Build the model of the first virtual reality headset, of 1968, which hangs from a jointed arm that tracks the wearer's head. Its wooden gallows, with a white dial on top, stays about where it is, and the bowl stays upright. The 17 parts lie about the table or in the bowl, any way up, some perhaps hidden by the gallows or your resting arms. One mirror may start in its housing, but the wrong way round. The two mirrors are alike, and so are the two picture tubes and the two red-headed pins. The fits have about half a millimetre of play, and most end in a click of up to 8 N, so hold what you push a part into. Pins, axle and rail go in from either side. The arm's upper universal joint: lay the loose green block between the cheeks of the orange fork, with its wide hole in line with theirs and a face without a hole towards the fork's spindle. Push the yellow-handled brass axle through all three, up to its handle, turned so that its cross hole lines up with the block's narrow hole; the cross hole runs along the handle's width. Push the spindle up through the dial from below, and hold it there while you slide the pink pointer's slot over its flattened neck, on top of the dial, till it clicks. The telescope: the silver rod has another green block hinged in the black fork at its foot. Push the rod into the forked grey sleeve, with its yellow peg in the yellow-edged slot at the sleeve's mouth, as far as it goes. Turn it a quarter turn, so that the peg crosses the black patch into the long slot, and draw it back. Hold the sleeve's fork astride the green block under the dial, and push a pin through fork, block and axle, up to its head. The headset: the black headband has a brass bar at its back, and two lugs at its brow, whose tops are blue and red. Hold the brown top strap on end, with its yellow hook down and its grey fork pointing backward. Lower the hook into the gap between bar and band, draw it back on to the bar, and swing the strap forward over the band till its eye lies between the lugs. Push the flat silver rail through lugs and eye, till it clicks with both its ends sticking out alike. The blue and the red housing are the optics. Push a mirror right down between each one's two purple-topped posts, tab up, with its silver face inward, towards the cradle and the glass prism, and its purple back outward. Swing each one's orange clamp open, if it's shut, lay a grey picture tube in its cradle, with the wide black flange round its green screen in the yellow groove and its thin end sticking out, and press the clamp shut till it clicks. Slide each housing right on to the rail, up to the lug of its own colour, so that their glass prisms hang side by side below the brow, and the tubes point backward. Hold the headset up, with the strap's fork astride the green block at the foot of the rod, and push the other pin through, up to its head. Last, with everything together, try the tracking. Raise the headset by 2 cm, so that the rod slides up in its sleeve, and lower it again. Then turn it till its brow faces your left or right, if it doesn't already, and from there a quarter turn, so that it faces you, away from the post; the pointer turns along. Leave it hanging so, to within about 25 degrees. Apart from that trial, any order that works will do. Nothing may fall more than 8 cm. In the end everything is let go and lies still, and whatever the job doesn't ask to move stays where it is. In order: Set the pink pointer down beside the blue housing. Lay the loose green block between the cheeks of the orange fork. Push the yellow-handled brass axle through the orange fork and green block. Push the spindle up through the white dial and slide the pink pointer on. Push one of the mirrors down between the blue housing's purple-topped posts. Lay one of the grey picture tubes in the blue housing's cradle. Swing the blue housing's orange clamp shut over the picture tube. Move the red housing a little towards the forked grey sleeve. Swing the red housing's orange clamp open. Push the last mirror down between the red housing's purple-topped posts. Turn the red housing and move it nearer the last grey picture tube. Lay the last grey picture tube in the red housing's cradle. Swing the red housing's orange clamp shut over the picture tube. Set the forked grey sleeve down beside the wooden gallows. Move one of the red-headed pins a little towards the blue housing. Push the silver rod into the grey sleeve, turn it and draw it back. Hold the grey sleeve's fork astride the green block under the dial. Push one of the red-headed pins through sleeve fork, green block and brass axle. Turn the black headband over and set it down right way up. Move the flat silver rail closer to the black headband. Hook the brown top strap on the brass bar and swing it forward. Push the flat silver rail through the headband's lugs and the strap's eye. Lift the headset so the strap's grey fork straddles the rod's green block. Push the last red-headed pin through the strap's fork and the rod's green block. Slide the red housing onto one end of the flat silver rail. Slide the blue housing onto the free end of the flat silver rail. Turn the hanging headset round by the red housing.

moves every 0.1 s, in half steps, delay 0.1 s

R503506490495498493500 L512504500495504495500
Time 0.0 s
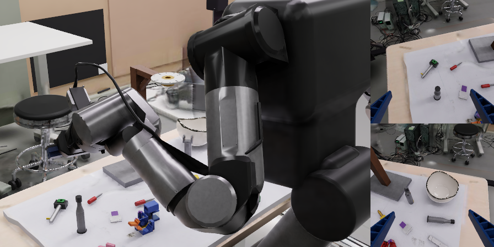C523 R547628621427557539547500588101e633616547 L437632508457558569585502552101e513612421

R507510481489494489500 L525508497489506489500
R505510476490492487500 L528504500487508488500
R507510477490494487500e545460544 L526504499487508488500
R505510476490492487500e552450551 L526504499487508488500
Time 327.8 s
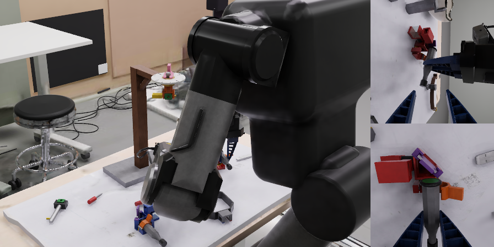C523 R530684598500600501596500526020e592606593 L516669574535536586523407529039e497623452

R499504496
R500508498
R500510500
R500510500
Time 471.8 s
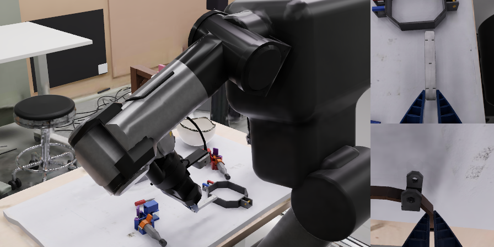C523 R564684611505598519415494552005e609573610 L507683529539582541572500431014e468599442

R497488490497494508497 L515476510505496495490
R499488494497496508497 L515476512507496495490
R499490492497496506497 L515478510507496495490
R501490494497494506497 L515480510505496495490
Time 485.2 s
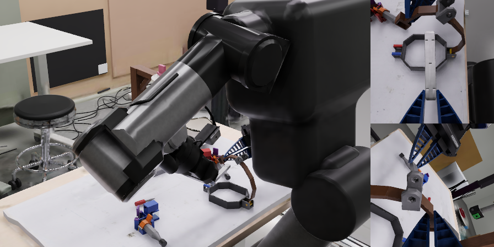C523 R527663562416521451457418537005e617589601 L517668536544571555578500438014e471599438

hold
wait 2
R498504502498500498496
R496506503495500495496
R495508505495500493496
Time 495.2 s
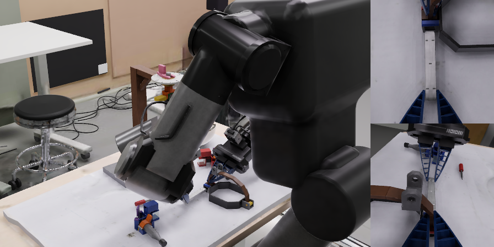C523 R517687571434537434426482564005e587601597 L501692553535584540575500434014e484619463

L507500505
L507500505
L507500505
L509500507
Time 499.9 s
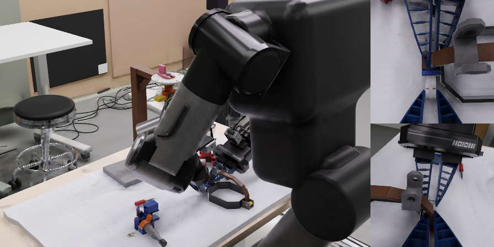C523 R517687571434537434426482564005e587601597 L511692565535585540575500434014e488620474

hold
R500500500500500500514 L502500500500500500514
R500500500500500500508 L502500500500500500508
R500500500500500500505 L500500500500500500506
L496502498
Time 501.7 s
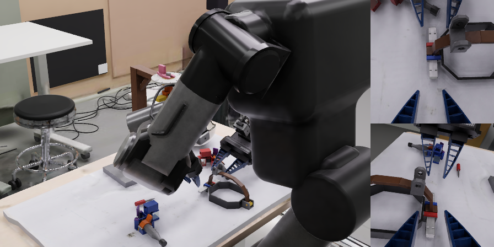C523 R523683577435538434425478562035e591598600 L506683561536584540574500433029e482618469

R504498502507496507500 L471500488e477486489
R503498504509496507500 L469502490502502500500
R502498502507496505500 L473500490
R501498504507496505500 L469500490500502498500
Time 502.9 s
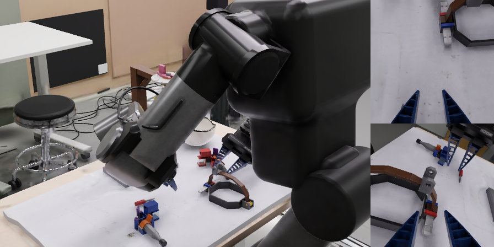C523 R525681577436539433423460550035e593596602 L489683555541582541571500429029e475613465

R499498506509496507500 L469498490
R499498504507498505500 L473500492
R502498502507498505500 L473500492500502498500
R500498502507496507500 L471500492
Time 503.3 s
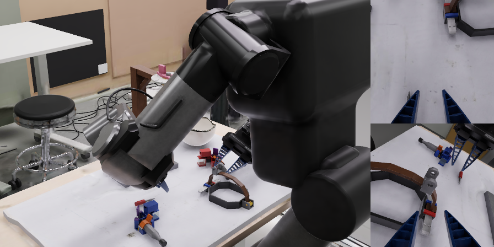C523 R525681577436540434424455547035e593595602 L485683553541582540570500429029e474611465

R499498504507496505500 L469498492502502498500
R500498502507496505500 L471498492
R500498502507496507500 L469500490e484484500
R499498504507496507500 L471500490500500500500e482484500
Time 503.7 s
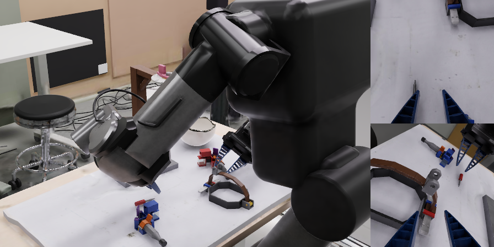C523 R525681577437540434425449541035e594594602 L478682551543580541569500428029e472609465

R501500504507496505500 L471502488500502500500
R502500502507496505500 L475500491502502498500
R502498502507496505500 L473498492
R499498504507496505500 L471498492500502498500
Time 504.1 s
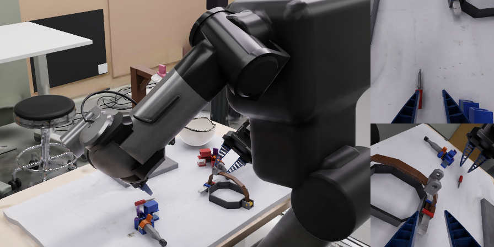C523 R525681577437541434425445537035e594594603 L474683549544580541568500427029e469607466

R499498504507496507500 L469500492
R499498504507498507500 L469500494502502498500
R501498504507498505500 L473498492
R504498502507496505500 L473498492
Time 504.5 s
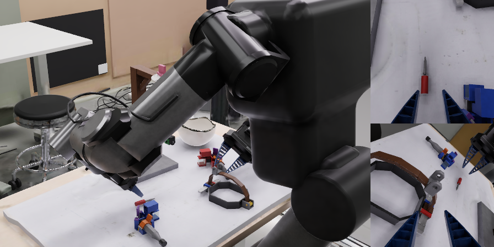C523 R525680577437541434427440532035e595593603 L467683547546579541566500425029e468605468

R502498502507496507500 L473498492500502498500e485482510
R499498504507496505500 L473498492e484480512
R502498502515492512500 L482500496
R503494504523486521500 L496502498
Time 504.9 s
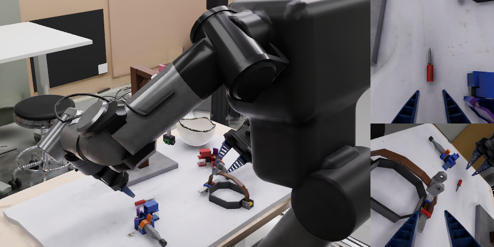C523 R526680577438542434429435526035e595593604 L462682546547579540566500425029e466603470

R504492502525484521500 L502502498
R506494503525484521500e501482510 L502500500
R504492502525484521500e497482510 L500500500
R506496503526482519500
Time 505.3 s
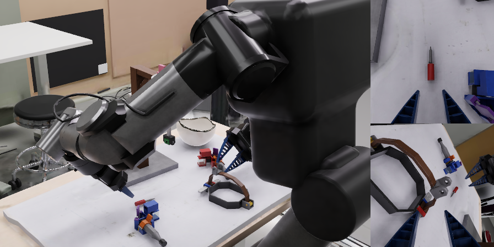C523 R526678577438543434439421505035e597590605 L462682546547579540566500425029e465603470

R503494504525482521500
R503494504525484521500 Le492490497
R503492504525484521500 Le490488497
R504492502525482523500 L496502498
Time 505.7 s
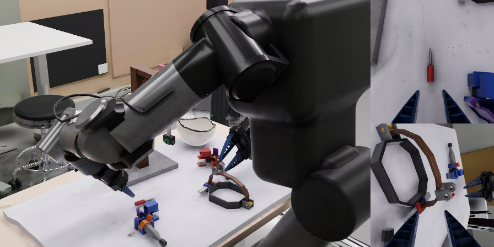C523 R527677578440546435456413479035e598588606 L462682546547579540565500424029e465602470

R503494504525482523500
R503494504523482521500e495484507
R504494502523482521500e493480509
R506494503526482519500
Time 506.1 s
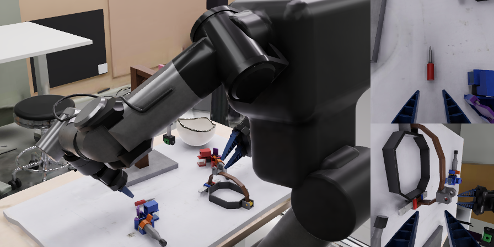C523 R528675578441547435473412461035e599586607 L462682546547579540565500424029e465602470

R506494503526482519500
R503494504525482521500
R501492504523482523500
R503492504523482521500
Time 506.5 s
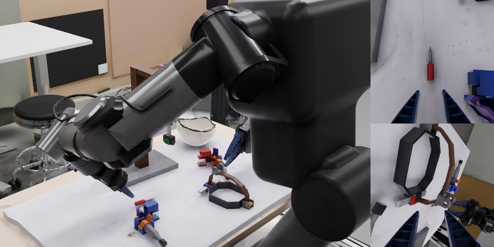C523 R529674578442550436493418443035e599583608 L462682546547579540566500424029e464601470

R506494503523480521500e495482507
R504492502523480521500e491482507
R504494502524480519500
R504494502523480521500 Le493492495
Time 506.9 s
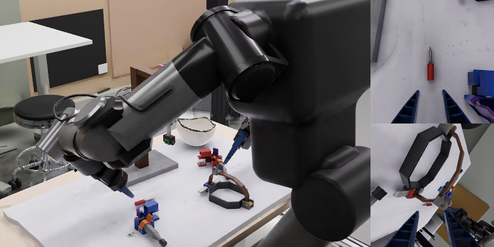C523 R530673578444552436515430430035e599581609 L462682546547579540566500424029e464601470

R503494504523480521500 Le493490495
R503494504523480521500
R503492504523480521500
R504492502523480523500e495480505
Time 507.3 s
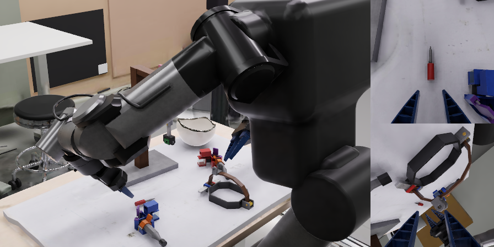C523 R531671578445554436539449423035e600578610 L462682546547579540566500424029e464600470

R504494502523480521500e493480507
R506496503524480519500
R503492504523480521500
R503492504523480521500
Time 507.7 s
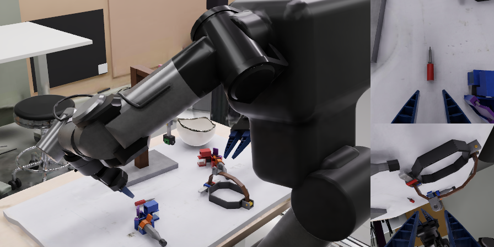C523 R531670578446556437555467423035e600576610 L462682546547579540566499424029e464600470

R504494502523478521500
R502494502522478521500e493484505
R503494504522480521500e493482505
R506494503524480519500
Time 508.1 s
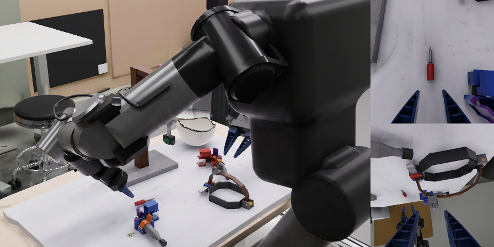C523 R532669578447557438572493431035e601573611 L462682546547579540566500424029e463600470

R504496502515488510500
hold
hold
hold
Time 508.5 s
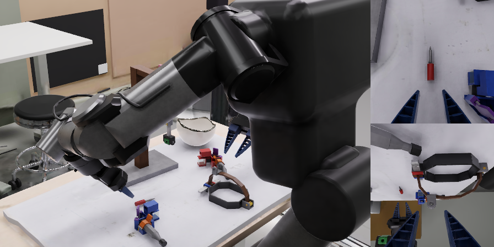C523 R532668578447559439576500435035e601572611 L462682546547579540566500424029e464600470

hold
R493506495 L506508503
R488512486 L509514507
R484514480498502502500 L513518510
R486514480 L509518507
R488514482 L507516507
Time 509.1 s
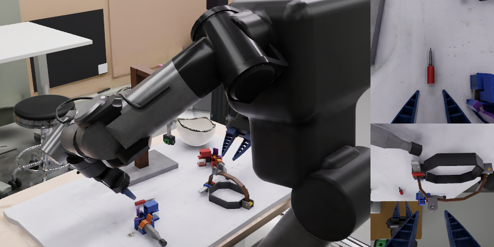C523 R530670576447559439575500434035e600573611 L463685547547579540566500425029e464601471

R490510487e482504500 L507512505
R489508489e482502500 L507512507
R493510491 L507514507
R491510491 L509514507
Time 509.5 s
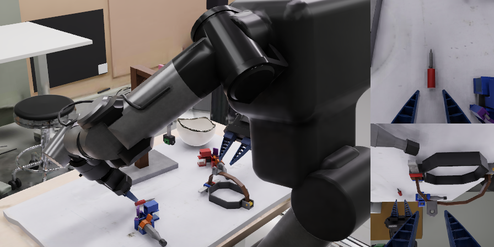C523 R528672574446558439575500434035e597575611 L465687548547579540566500425029e465602473

R493510491 L507512505
R495508491 L507510505
R493506491 L505510505
R495504493 L505508505
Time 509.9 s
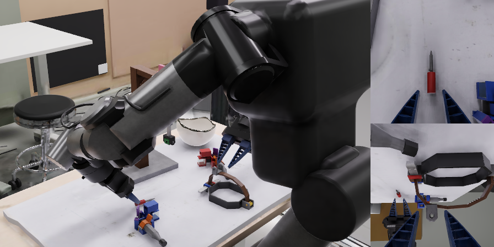C523 R527674572447559439575500434035e596576610 L466690550547579540566500425029e466603475

R495504493 L504506502
R493506493 L506506503
R493506493 L506508503
R495506493 L506508503
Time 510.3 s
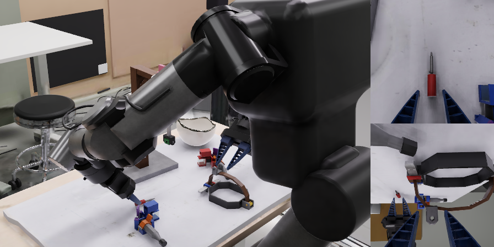C523 R526675571447558439575500434035e595577610 L467691550547579540566500425029e467604476

R495506493 L506508503
R493506493 L505508505
R493506493 L505508505
R497504496 L505508505
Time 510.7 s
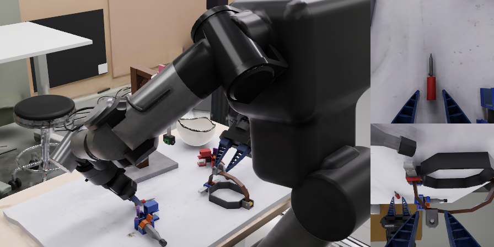C523 R525676570447559439575500434035e595578610 L467692551547579540566500425029e468604477

L506508503
L506508503
R498500500500502500465 L504504502502500500471
R498500500500502500465 L502502500502500500471
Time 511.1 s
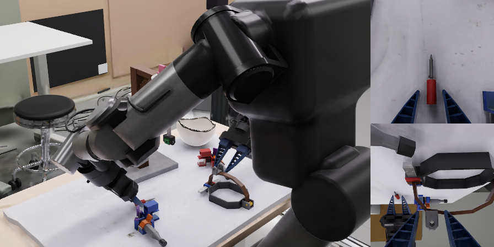C523 R525676570446559439575500434022e594578610 L468693552547579541566500425017e468605478

R500500498500500500479 L502502498500500500484
R500500500500500500484 L500500498500500500490
R500500500500500500484 L502500500500500500490
R500500500500500500484 L502502500500500500490
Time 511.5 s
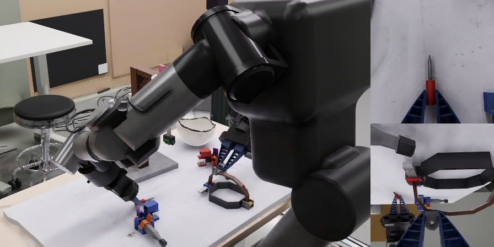C523 R524676570446558439575500434017e594579610 L468693552547578541566500425011e469605478

L500502500
hold
hold
hold
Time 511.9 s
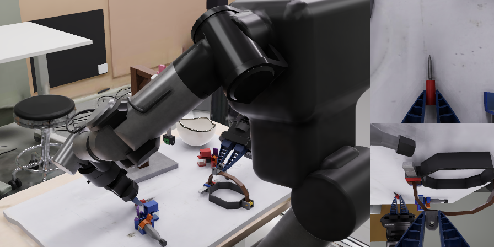C523 R524676570446558439575500434017e595577610 L468693552547578541566501425011e468604476

R505474509 L495470493
R512448516 L489440489504500502490
R496458516 L489450493509502505490
R477482505 L498476498509502505490
R470492498 L504486501509502505490
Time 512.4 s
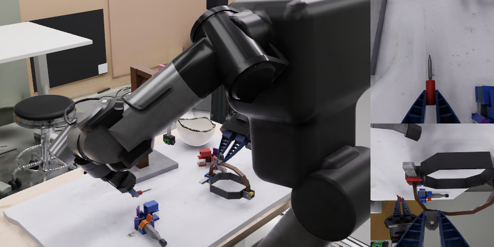C523 R524669572446558439575500434017e596573611 L467685551545578544565505425011e465603469

R470494500500502500490 L500484502511502507490
R469494502 L502484502511500505490
R470494500 L502484502509500505490
R474494501 L502486500507500505490
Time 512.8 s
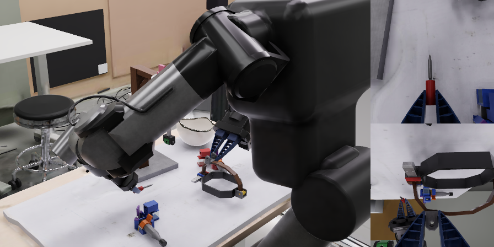C523 R519668572446559440574500433017e593573611 L467682551542576549565513425011e466603464

R474496499 L502488500507502505490
R470496498500502500490 L502490500509502505490
R466496500 L500488502509500505490
R466496500 L502488502509500505490
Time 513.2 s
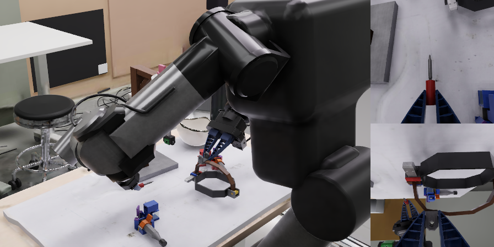C523 R513668572445559440574500432017e589573611 L468680551539574554564520426011e466603459

R466496500500502500490 L502488502509500505490
R466494498 L502488502509500505490
R466496500 L502488502509502507490
R476496499 L502492500505502505490
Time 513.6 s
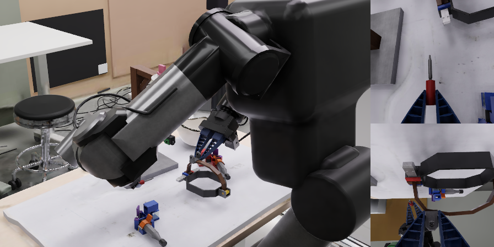C523 R507668572445559441573500432017e585574610 L468678552537572559563528427011e467603455

R476496499 L502492500506500503490
R472494498500502500490 L499488504509500505490
R468494498 L502488502509500507490
R466494500 L502488502509500507490
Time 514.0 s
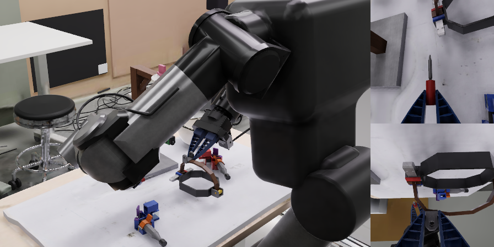C523 R502667572445559442572500431017e581574609 L468676553534570563561534429011e468603452

R466494502 L504488502509502505490
R466494500500502502490 L502488502509502505490
R468496500 L502486502509500505490
R480496499 L502490500506500503490
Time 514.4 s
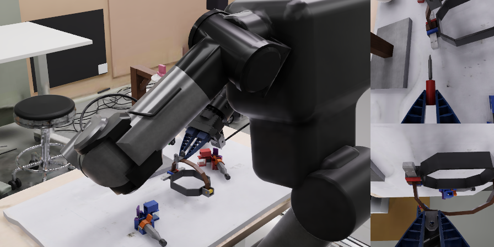C523 R496667572444559442572500430017e577575608 L469673553532567567560541431011e469604449

R483492506 L504488501509500507490
R478488511 L503480504515500512490
R476486517 L506480503517500512490
R480488516 L504480502515500510490
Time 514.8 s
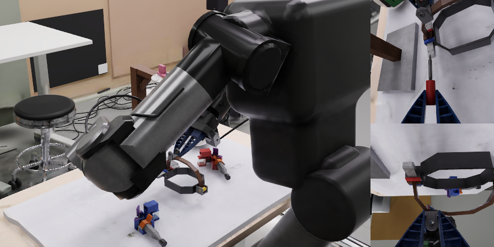C523 R493666574443559442571500430017e575575608 L469671554528564572557549434011e471604445

R489492509 L506478503517500512490
R496496499 L505472507520498517490
L507474505518498514490
L508476503516500514490
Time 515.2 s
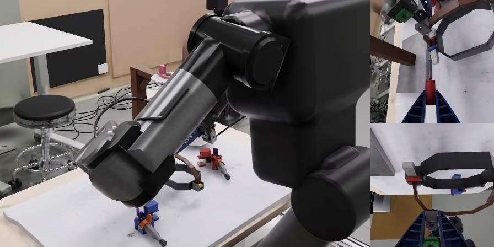C523 R491664575443559442572500430017e573575607 L470666555520555581551564443011e475605439

L506476503516498516490
L506478503516498514490
L506482503513500510490
L505484505511498507490
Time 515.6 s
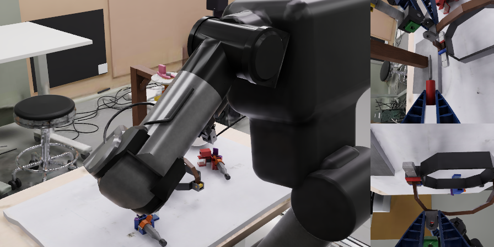C523 R491664575443559442572500430017e573575607 L471662556514549586544575451011e479606435

L505482505511498509490
L508484503511498509490
L505484505511498509490
L505486505509500507490
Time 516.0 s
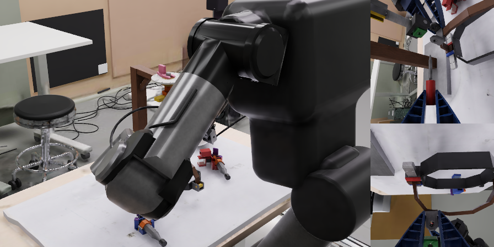C523 R491664575443559442572500430017e573575607 L471659557510543590540581457011e481607433

L504486502507500507490
L503490504506500503490
L507494507504500502490
L505494507
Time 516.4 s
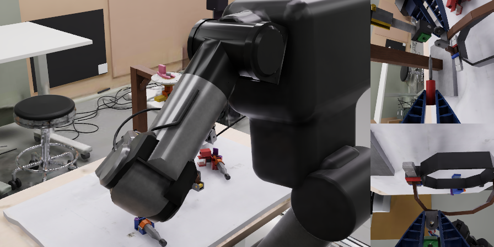C523 R491664575443559442572500430017e573575607 L472657557508540591537584460011e483608432

L509494507504500502490
L511494507e514512502
L511496507502500500490
L507492507504500502490
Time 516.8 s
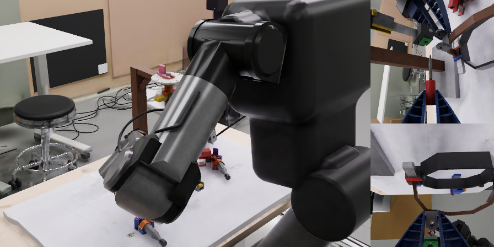C523 R491664575443559442572500430017e573575607 L474656559507538592536585462011e485609432

L507492507
L509494507504500502490
L509494507
L509498505
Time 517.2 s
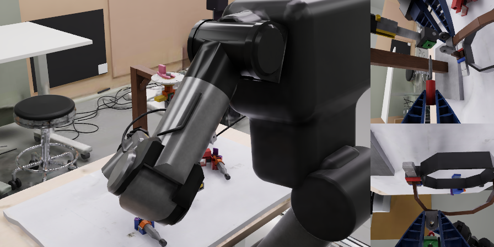C523 R491664575443559442572500430017e573575607 L474655560506536593534587464011e486610433

L506498503
L504498502
L504498501
L504498501
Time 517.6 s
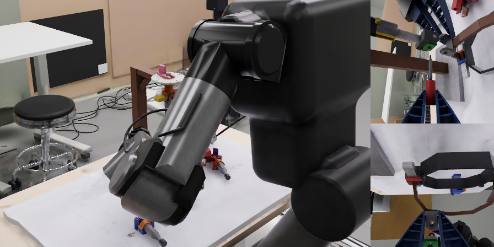C523 R491664575443559442572500430017e573574607 L475655560506536593534587464011e486610433

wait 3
R498498502
R496494503
R494492503
R496494503
R500494502
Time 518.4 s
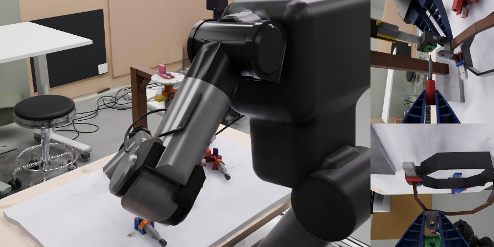C523 R490663575443559442572500430017e573574607 L475655560506536593534587464011e487610433

R500494502
R500492502
R502490502
R501490504
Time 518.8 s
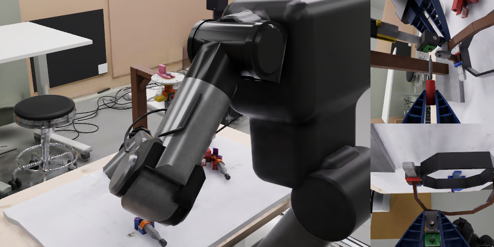C523 R490662575444559442572500430017e573573607 L475655560506536593534587464011e487610433

R501490504
R501490504
R501494504
R499494504
